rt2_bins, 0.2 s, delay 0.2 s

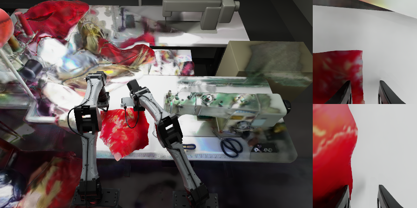R 507 81 27, 36 14 -92, 92 11 37, 31. L 482 278 21, -9 -1 -100, 99 11 -9, 30. Camera -120 -45 984, 56 2 -83, 4 -100 1

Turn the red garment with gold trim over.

0 128 128 128 128 128 128 187 128 128 128 128 128 128 188
